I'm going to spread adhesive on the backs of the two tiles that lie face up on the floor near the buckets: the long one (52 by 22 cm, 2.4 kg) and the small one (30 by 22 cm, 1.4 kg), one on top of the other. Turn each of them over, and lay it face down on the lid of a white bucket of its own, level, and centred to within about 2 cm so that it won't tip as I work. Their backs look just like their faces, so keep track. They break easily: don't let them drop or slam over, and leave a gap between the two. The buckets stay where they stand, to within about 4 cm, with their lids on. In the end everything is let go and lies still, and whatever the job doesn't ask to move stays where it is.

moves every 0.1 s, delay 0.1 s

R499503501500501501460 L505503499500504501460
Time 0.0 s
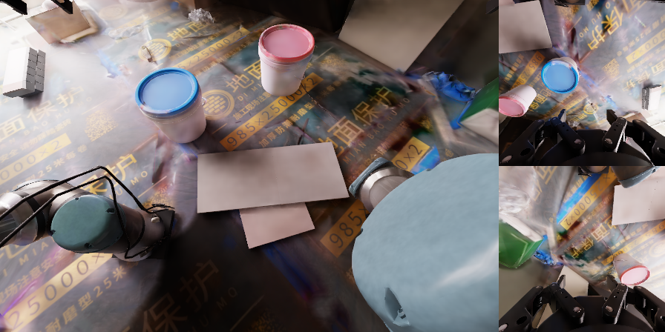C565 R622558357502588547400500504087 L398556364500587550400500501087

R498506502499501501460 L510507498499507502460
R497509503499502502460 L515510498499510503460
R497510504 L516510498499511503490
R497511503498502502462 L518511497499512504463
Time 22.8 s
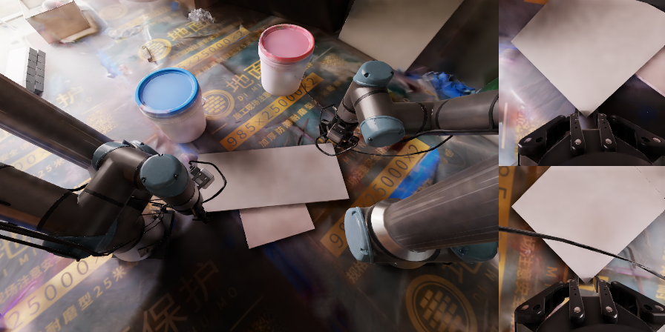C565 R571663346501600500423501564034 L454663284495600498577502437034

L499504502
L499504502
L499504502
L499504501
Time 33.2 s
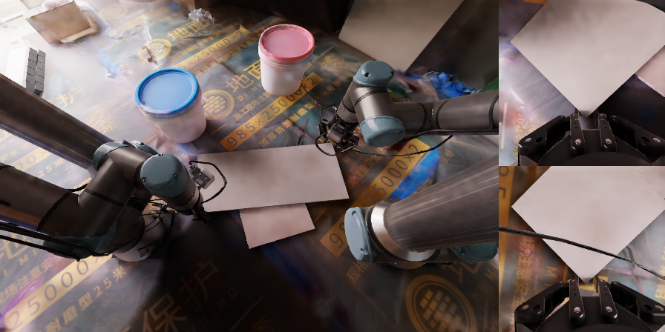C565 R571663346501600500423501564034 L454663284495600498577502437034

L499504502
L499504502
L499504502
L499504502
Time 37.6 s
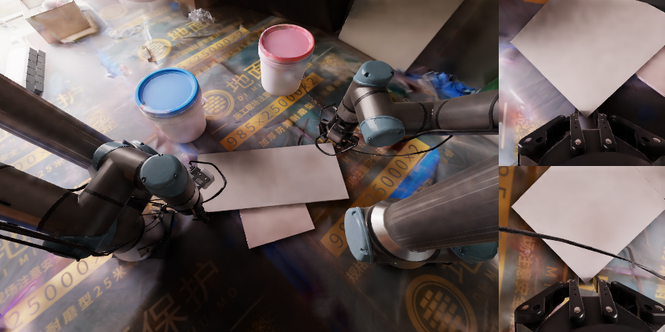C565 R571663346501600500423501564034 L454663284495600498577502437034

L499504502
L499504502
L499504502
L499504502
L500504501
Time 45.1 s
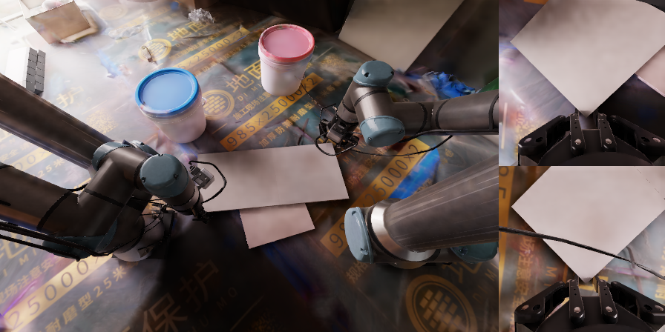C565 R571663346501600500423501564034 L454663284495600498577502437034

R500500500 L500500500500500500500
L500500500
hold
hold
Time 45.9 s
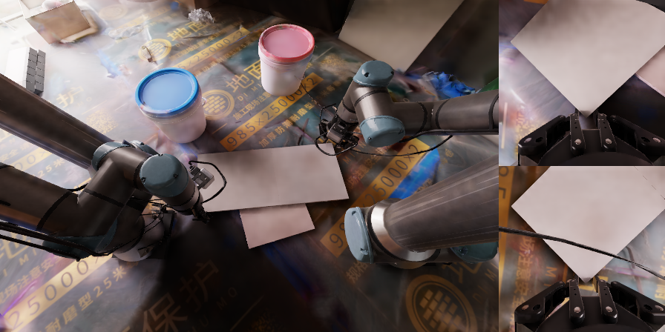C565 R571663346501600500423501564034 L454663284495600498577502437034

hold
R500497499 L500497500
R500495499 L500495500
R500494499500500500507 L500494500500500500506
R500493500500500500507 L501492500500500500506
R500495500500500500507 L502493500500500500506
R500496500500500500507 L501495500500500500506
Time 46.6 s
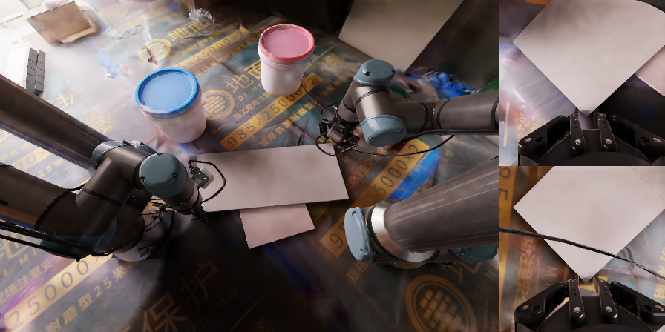C565 R571662346501600500423501563036 L454662284495600498577503437035

R500497501 L501496500
L501498499
L501498499
L501498499
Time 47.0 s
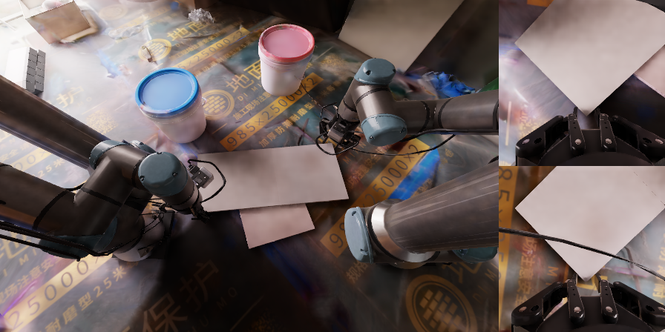C565 R571661346501600500423501563041 L454661284495600498577503437039

L502499499
L501499500
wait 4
R500502499 L500501501500500499500
R500502498 L501502501501501499500
R500503498500501501500 L501502501501501498500
R500504496 L500503502
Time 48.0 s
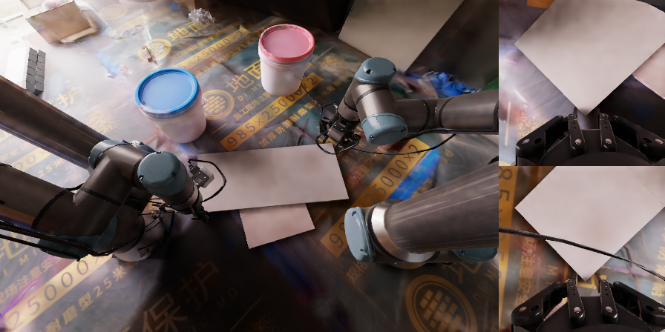C565 R571661346501600500423501563041 L454661284496600498577502436039

R500503497 L500503501
R499503497 L500502501
R499502497 L501501501
R498502496 L502500501
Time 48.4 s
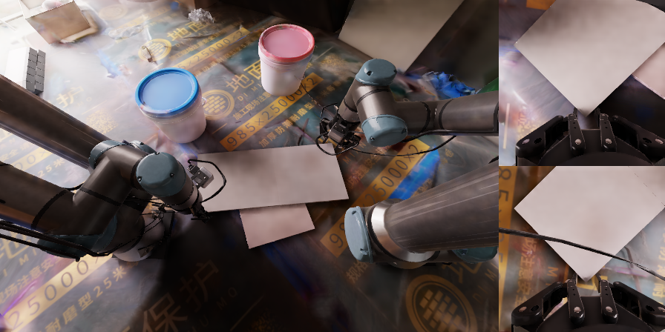C565 R571661346500600500423500564041 L455661284497600499577502436039

R498502496 L502500502
R497502496 L503499502
R497502496 L502499501
R498501497 L502499501
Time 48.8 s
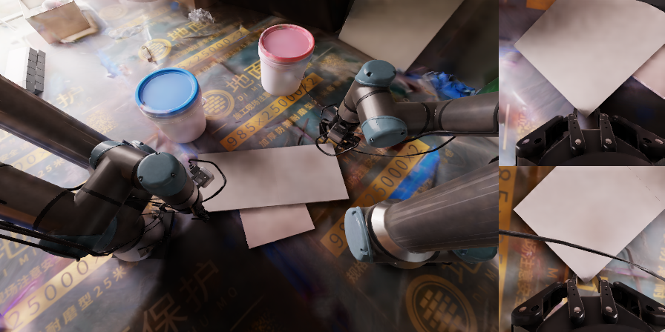C565 R571661345500600500423500564041 L455661285497600499577502436039

R498501497 L502499500
R498501497 L502499500
R498501497 L502499500
R498501497 L502498500
R498501497 L502498500
R498501497 L502498500
R498501497 L502498500
R498501497 L502498500
R498501498 L502499500
R498501498 L502499500
R498501498 L502499500
R498501498 L503498500
R498502497 L503498500
R498502497499500501495 L503498500500500499495
R498502497499500501495 L503498500500500499495
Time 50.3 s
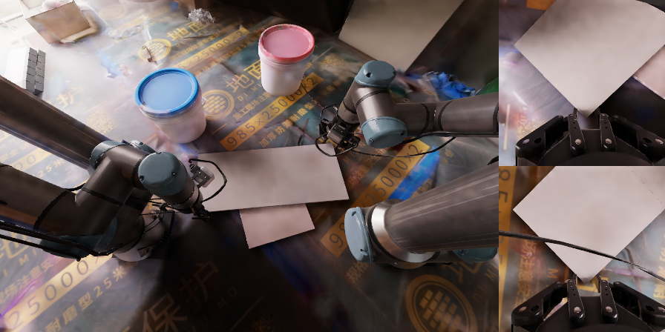C565 R571661345501600500423500564041 L455661285496600499577502436040

R497502497499500501492 L503498500500500499493
R497501496499500501492 L504497500
R497501496499500501493 L504497500
R497502496 L504497500
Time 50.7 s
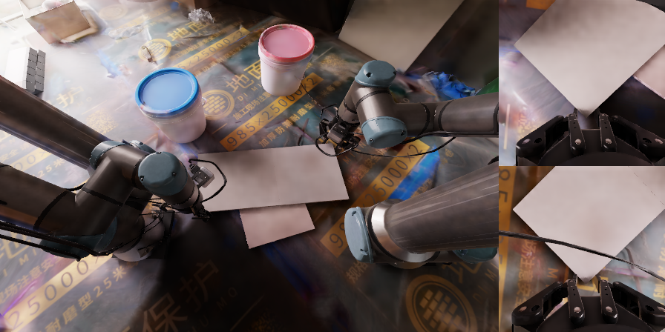C565 R571661345501600500423500564040 L455661285496600499577502436039

R497502496 L504497500
R497502496 L504497500
R497502496 L504498500
R497502496 L504498500
R497501496 L504498500
R497501496 L504498500
R497501496 L504498500
R497502496 L504497500
R497502497 L504497500
R497502497 L504497500
R497502497 L504497500
R497501497 L504497500
R497500497 L504496500
R497498497 L504494500
R497497497 L504493500
R496496497 L505492500
R500500500500500500490 L500500500500500500500
R500500500 L500500500
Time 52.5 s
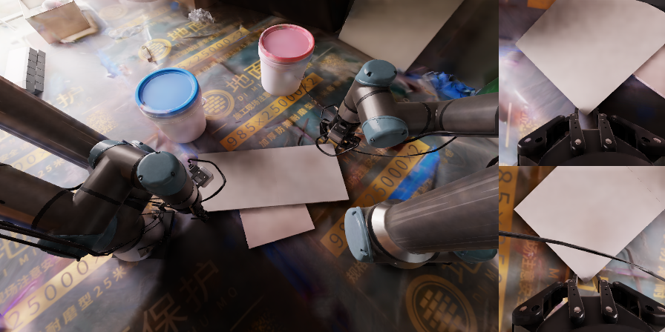C565 R571661345501600500423500564038 L454661285496600499577502436034

R501501501500500500495 L501506501
R501506500 L502510502
R500506500 L503509502
R499506499 L503507502
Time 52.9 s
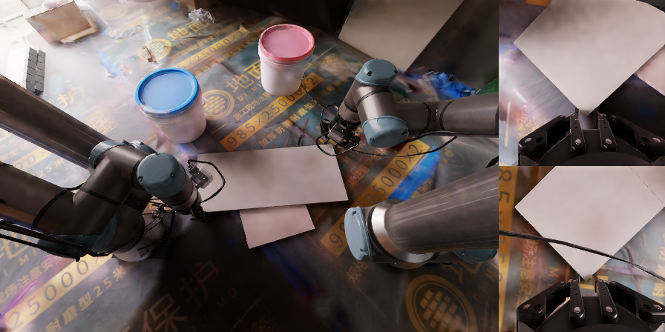C565 R571661345501600500423500564030 L453662284495600498577502436033

R500505498 L502506502
R500503499 L503507502
R500502498 L502505502
R499502498 L502503502
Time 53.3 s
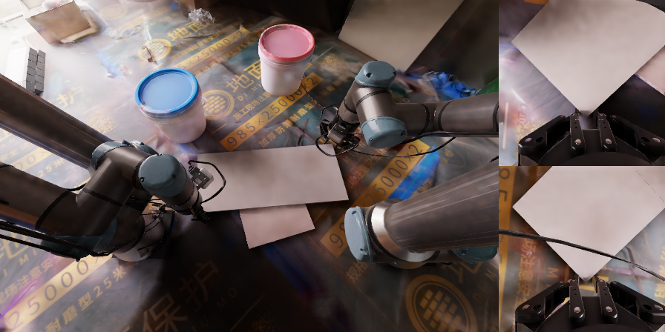C565 R571662345501600501423500564033 L454663284496600498577502436033

R499501498 L501503502
R499501498 L501503502
R499501498 L501502502
R499501498 L501503502
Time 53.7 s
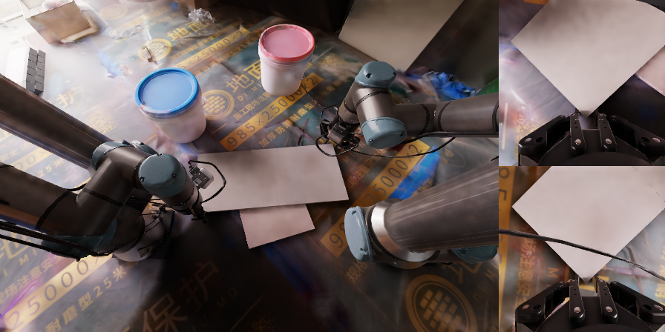C565 R571662345501600501424500564033 L454663284496600498577502436033

R499501498 L501502502
R499501498 L501503502
R499500498 L501503502
R499500498 L501502502
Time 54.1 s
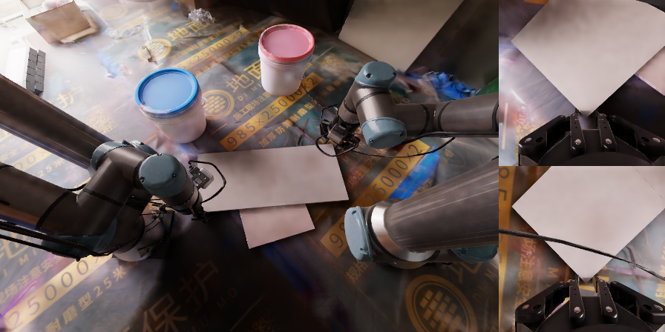C565 R571662345501600501424500564033 L454663284496600498577502436033

R498500498 L501503502
R498500498 L501503501
R498500498 L501502502
R498500498 L501503502
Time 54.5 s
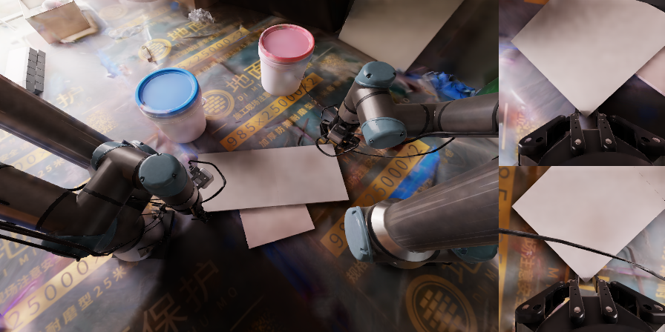C565 R571662345501600500424500564033 L454663284496600498577502436033

L501503501
L501503501
L501503501
L502503501
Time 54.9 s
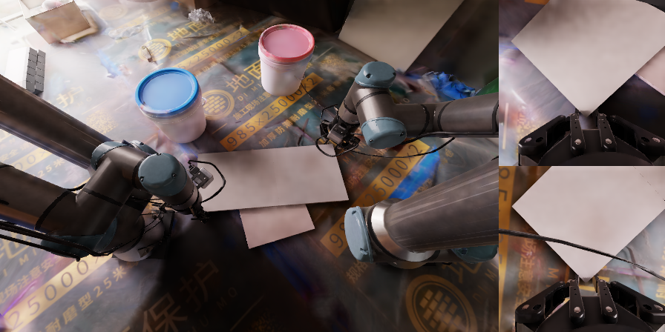C565 R571662345501600500424501564033 L454663284496600498577502436033

L502503501
L501503502
L501503501
L501502502
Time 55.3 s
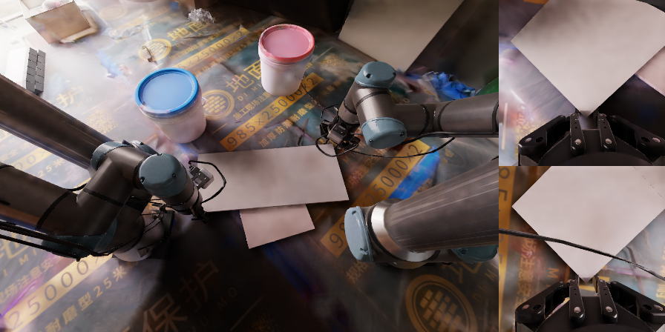C565 R571662345501600500424501564033 L454663284496600498577502436033

L501503502
L501503502
L501503502
L501503502
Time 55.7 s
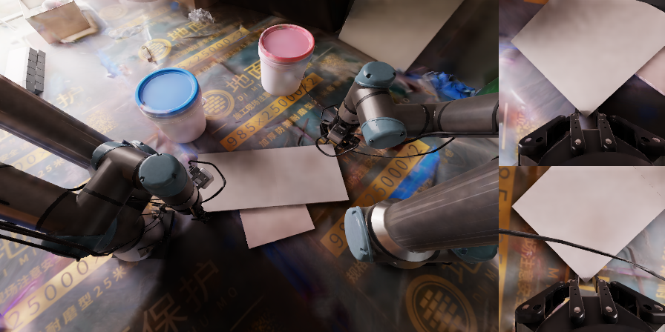C565 R571662345501600500424501564033 L454663284496600498577502436033

L502503502
L501502502
L501503502
L502503502
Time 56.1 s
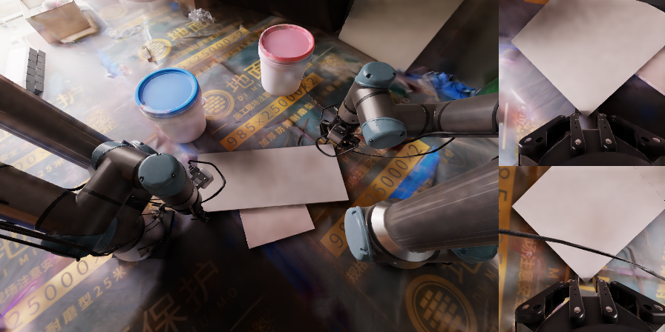C565 R571662345501600500424501564033 L454663284496600498577502436033

L502503502
L501503502
L502503502
L501502502
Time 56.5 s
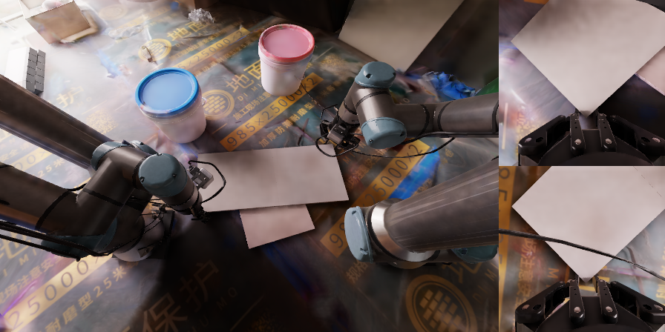C565 R571662345501600500424501564033 L454663284496600498577502436033

L501503502
L502503502
L502503502
L501503502
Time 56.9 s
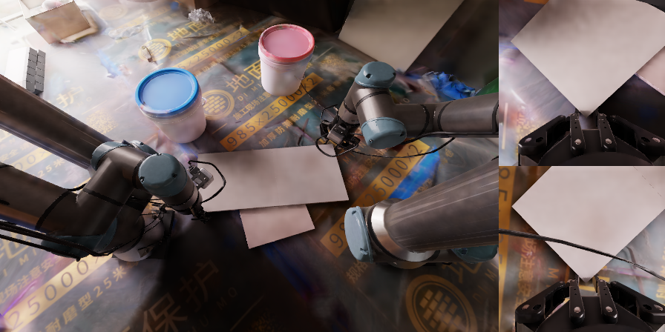C565 R571662345501600500424501564033 L454663284496600498577502436033

L502503502
L501502502
L501503502
L502503502
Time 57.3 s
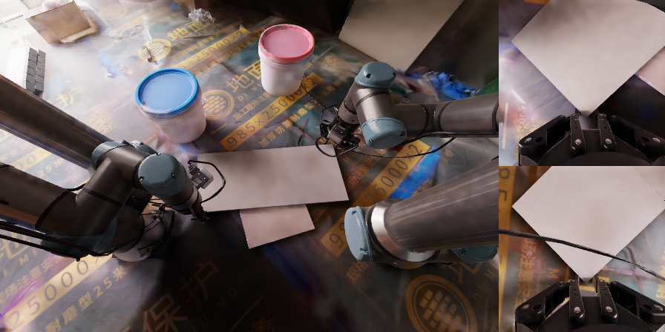C565 R571662345501600500424501564033 L454663284496600498577502436033

L502503502
L501503502
L502503502
L501502502
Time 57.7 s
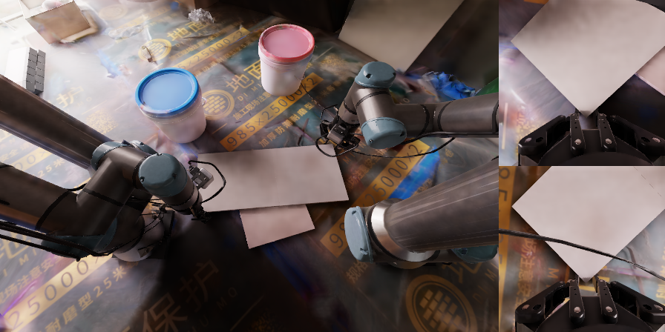C565 R571662345501600500424501564033 L454663284496600498577502436033

L501503502
L502503502
L502503502
L501503502
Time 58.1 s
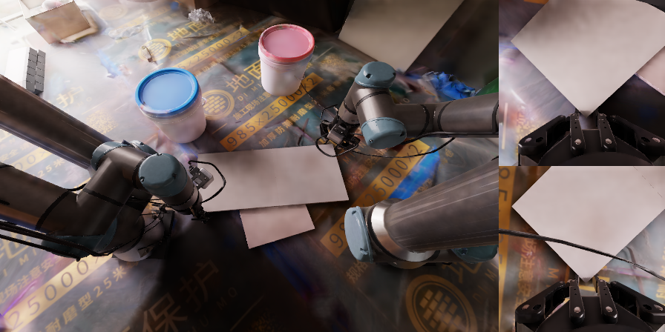C565 R571662345501600500424501564033 L454663284496600498577502436033

L502503502
L501503502
L501503502
L502503502
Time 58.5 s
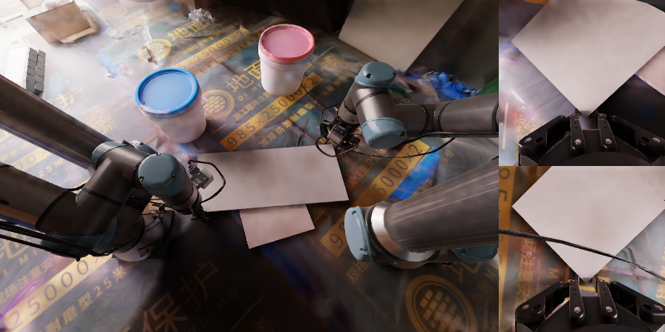C565 R571662345501600500424501564033 L454663284496600498577502436033

L502502502
L501503502
L502503502
L502503502
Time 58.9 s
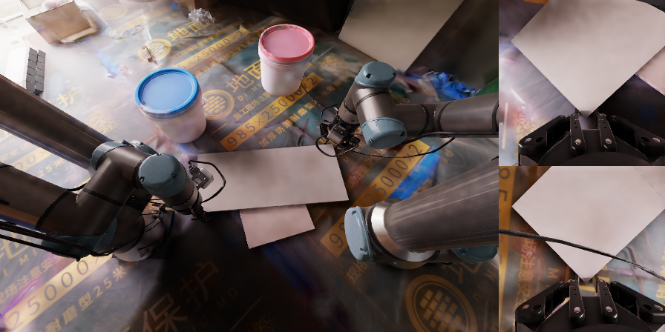C565 R571662345501600500424501564033 L454663284496600498577502436033

L502503502
L502503501
L502503502
L502503502
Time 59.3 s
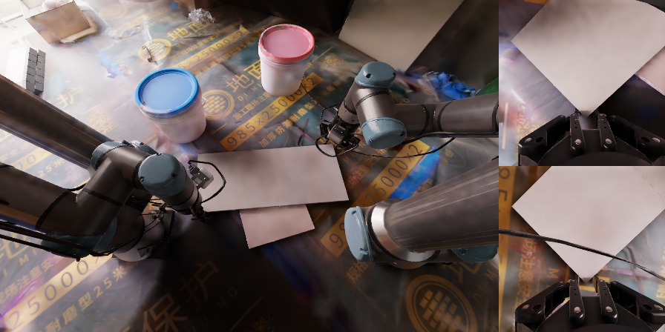C565 R571662345501600500424501564033 L454663284496600498577502436033

L502503501
L502503502
L502503502
L502503502
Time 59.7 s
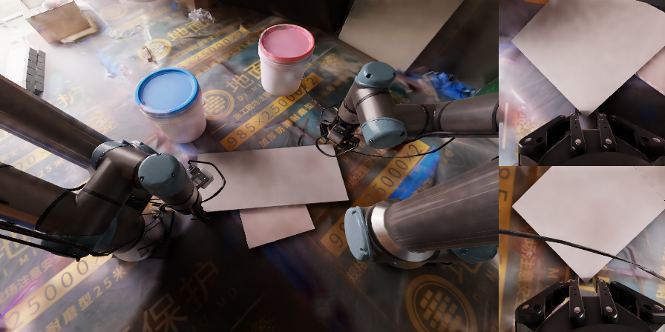C565 R571662345501600500424501564033 L454663284496600498577502436033

L501503502
L501503502
L502503502
L502502502
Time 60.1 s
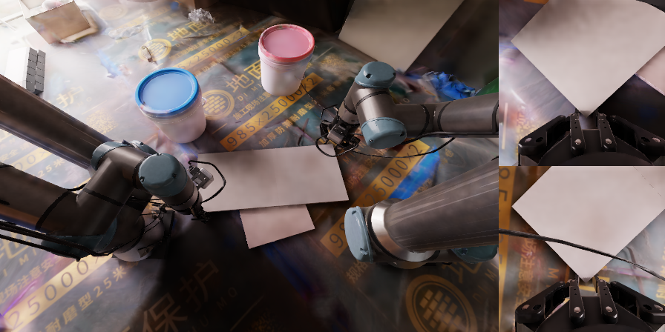C565 R571662345501600500424501564033 L454663284496600498577502436033

L501503502
L502503502
L502503502
L502503502
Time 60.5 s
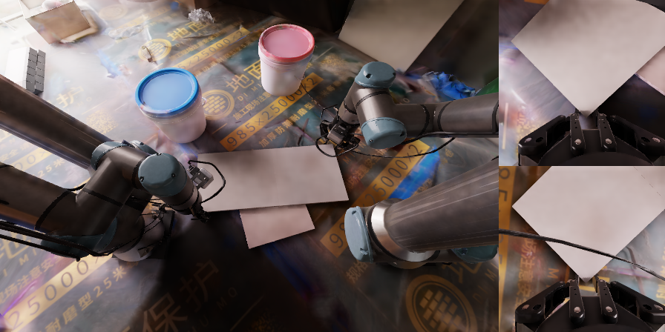C565 R571662345501600500424501564033 L454663284496600498577502436033

L502503502
L501503502
L502503502
L501503502
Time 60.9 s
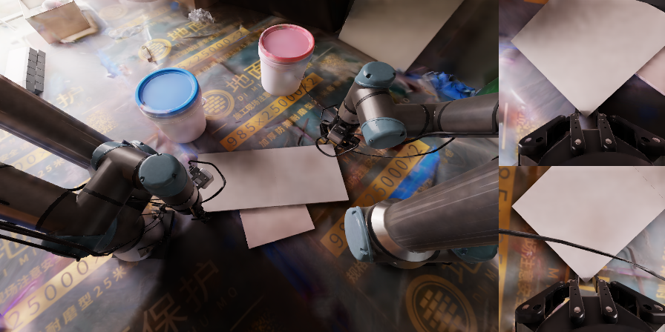C565 R571662345501600500424501564033 L454663284496600498577502436033

L501503502
L502503502
L501502502
L501503502
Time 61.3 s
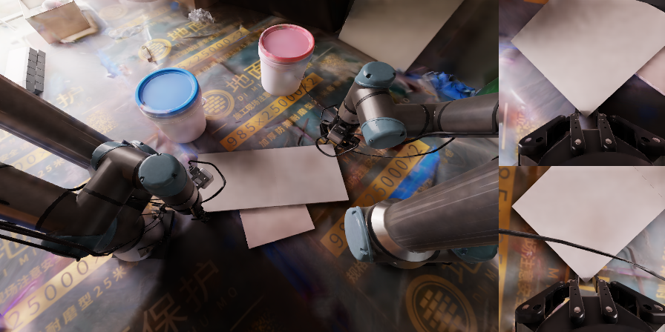C565 R571662345501600500424501564033 L454663284496600498577502436033

L501501502
L501501502
R499499499 L501499502
L501499502
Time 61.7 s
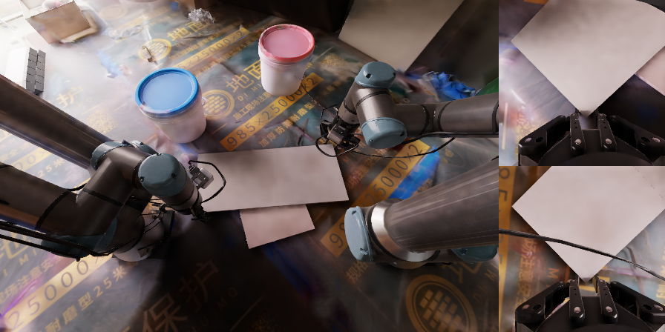C565 R571662345501600500424501564033 L454663284496600498577502436033

R499498499 L502498502
R499498500 L502497501
R499498500 L502497501
R499498500500500500508 L502496501500500500507
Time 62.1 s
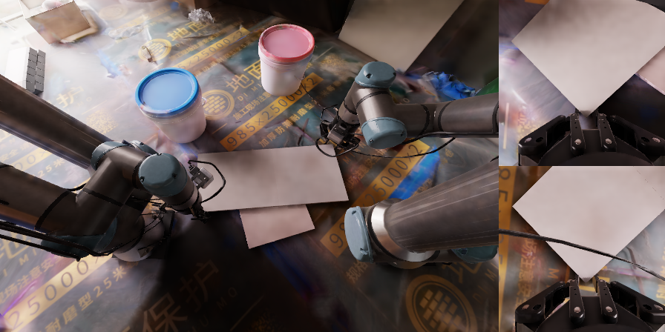C565 R571662345501600500424501564033 L453663285495600498577503436033

R499498500500500500508 L503495500500500499507
R499498500500500500508 L503496500500500499507
R499498501500500500508 L503496500500500499507
R499498501 L501498500
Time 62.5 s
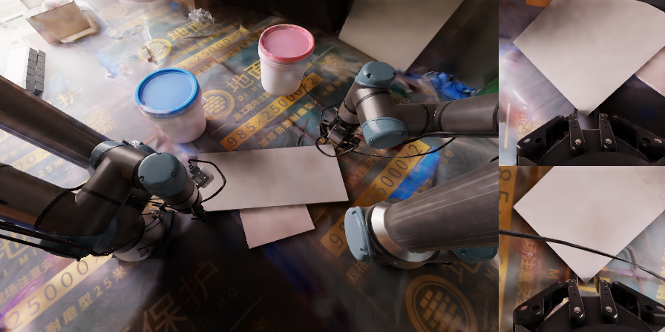C565 R571662345501600500423501564041 L454662285496600499577502436040

R500498501
hold
hold
hold
